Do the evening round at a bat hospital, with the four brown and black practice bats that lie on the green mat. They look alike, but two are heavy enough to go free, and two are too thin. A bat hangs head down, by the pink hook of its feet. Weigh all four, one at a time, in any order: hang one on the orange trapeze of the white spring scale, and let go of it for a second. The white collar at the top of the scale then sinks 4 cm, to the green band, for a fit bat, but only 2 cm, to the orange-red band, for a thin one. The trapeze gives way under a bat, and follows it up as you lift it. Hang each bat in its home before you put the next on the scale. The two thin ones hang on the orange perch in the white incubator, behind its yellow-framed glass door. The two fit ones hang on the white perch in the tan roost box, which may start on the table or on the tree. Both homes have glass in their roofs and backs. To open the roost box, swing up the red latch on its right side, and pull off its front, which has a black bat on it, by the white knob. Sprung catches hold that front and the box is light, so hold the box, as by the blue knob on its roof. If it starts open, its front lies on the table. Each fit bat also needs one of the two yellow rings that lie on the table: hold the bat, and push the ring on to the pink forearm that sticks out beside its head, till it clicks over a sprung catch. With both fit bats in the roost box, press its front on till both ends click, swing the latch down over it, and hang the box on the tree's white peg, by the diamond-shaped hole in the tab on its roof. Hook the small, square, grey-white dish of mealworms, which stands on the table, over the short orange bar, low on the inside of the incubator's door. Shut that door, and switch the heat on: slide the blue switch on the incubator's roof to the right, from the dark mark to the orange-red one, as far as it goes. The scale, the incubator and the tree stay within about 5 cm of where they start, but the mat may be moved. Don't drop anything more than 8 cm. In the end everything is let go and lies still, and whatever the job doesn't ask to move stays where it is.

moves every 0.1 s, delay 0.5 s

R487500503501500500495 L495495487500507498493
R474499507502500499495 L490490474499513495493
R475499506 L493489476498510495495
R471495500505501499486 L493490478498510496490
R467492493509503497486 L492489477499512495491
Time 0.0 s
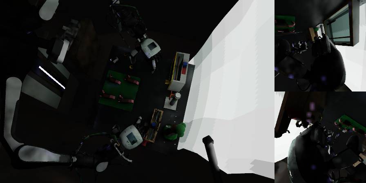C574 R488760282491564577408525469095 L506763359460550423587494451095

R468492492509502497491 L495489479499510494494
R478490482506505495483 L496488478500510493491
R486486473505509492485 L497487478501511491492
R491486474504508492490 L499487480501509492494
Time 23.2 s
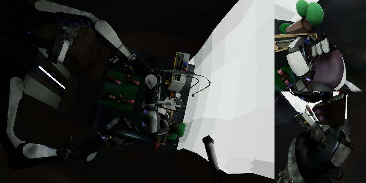C574 R496757269586542470464508407027 L529737277533594491472501404018

R510500511498499497500
R509500509498499497500
R507500507498499497500
R506500507
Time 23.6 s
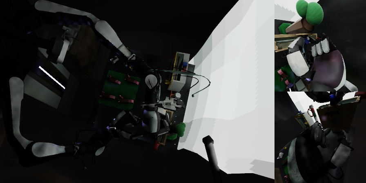C574 R503757275591529469467504406028 L529737277533594491472501404018

R506500506498500498500
R506499506498499497500
R505500504
R503500503
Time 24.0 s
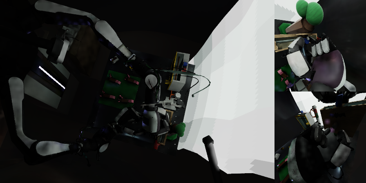C574 R507757280593522470469502405028 L529737277533594491472501404018

R502500501
hold
hold
hold
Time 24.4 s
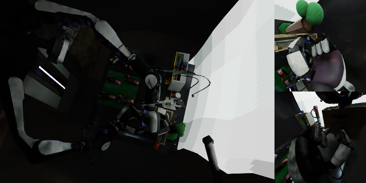C574 R509757282594519471470500405028 L529737277533594491472501404018

R508502498
R514503498
R512502499
R510502499
R510503499
R510502499
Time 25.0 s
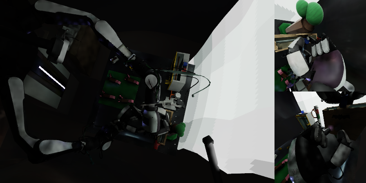C574 R510757282594519471471500404028 L529737277533594491472501404018

R507501500
R506502500
R507502499
R508502498
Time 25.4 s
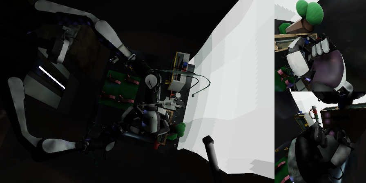C574 R514758281594519471470500405028 L529737277533594491472501404018

R507501499
R504501500500500500470
R501500501500500500470
R500500500500500500483
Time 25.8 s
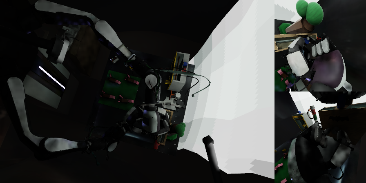C574 R517758280594519471470500405028 L529737277533594491472501404018

R500500500500500500485
R500500500500500500485
R500500501500500500485
hold
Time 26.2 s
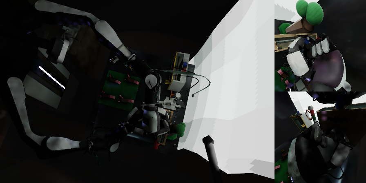C574 R519759280594519471470500405019 L529737277533594491472501404018

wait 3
R497500501
R494499502
R491500503
R489498504
R485497505
R483496505
R485496503
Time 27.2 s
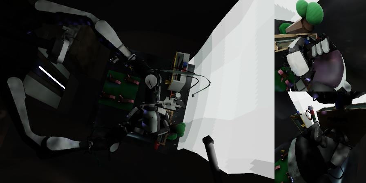C574 R519759280594519470469500405018 L529737277533594491472501404018

R488495500
R490496499
R491496500
R492497500
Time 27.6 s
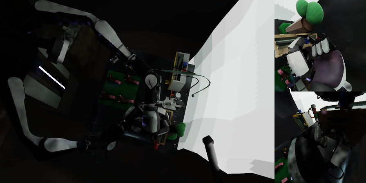C574 R515759282594518471470499405018 L529737277533594491472501404018

R492497500
R492497500
R495497500
R498497499
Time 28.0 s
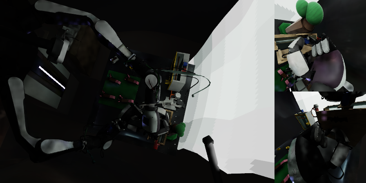C574 R510758283594519471470500405018 L529737277533594491472501404018

R499498498
R499498499
hold
hold
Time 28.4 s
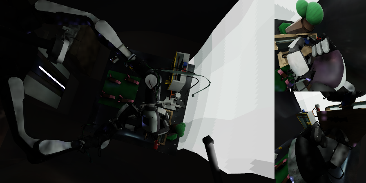C574 R508757284594519471470499405018 L529737277533594491472501404018

hold
hold
hold
hold
hold
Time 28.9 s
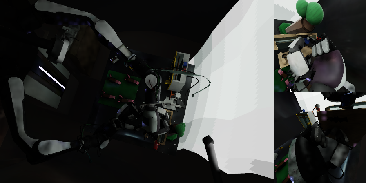C574 R507757284594519471470500405018 L529737277533594491472501404018

hold
R496499503505496505490 L500500500500500500521
R491498506510493511490 L500500500500500500521
R487494506510492512490 L496490501500500500515
R486492504509492512490 L492481502500501501510
R485493503508492513490 L491472507498502499505
R484495503507493513490 L493470514497502498500
R486496502505494511490 L496482528494502496500
R489497502503495510490 L498493539492502494500
R492497502503495509490 L499501548492502494500
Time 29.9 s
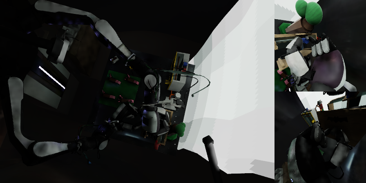C574 R503758287591538483478509403018 L528735277533594491472501404028

R496497500502497505490 L501506537496500497500
R497498500502498505490 L498508536497498498500
R495501502503497509490 L494506536495499495500
R494500502503496510490 L488508541494500495500
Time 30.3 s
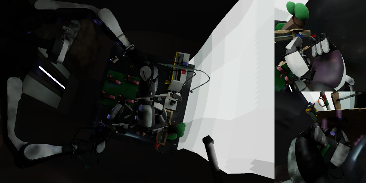C574 R497758290583556497486516402018 L524724281537591483468495405029

R498498501501497506490 L493509533497499498500
R500499499501498506490 L498512534498496497500
R498501499502498509490 L498513536498495494500
R498502500502497510490 L492519539498496495500
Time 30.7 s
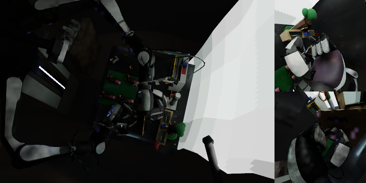C574 R494758291575566504488519403018 L524724293544586475467489406029

R500500499501498505490 L496515530499496498500
R500501497500499506490 L502518529501495499506
R497504497500499510490 L505521530502494496506
R497503497499499511490 L503528533502494496505
